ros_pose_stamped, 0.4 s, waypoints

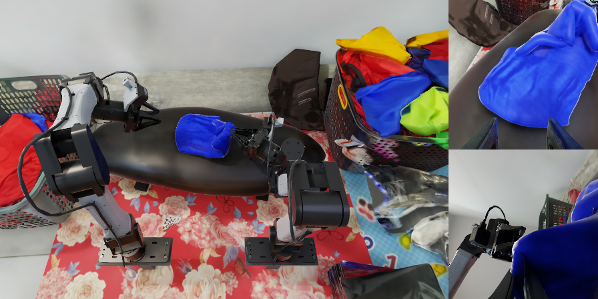R 292 -78 391, 54 84 9, 16 1 -99, 9. L 340 158 408, 24 -85 -47, -96 -29 2, 37. Camera -190 -48 1046, 54 0 -84, 0 -100 0
right_pose: {position: {x: 0.2917, y: -0.0782, z: 0.3915}, orientation: {x: -0.657, y: 0.147, z: -0.256, w: 0.694}}
right_gripper: {position: 0.0086}
left_pose: {position: {x: 0.3396, y: 0.1581, z: 0.4083}, orientation: {x: 0.692, y: -0.508, z: 0.407, w: 0.313}}
left_gripper: {position: 0.0365}

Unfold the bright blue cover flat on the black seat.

right_pose: {position: {x: 0.2918, y: -0.0782, z: 0.3916}, orientation: {x: -0.657, y: 0.147, z: -0.255, w: 0.694}}
right_gripper: {position: 0.0000}
left_pose: {position: {x: 0.3142, y: 0.0959, z: 0.4025}, orientation: {x: 0.677, y: -0.567, z: 0.360, w: 0.302}}
left_gripper: {position: 0.0000}
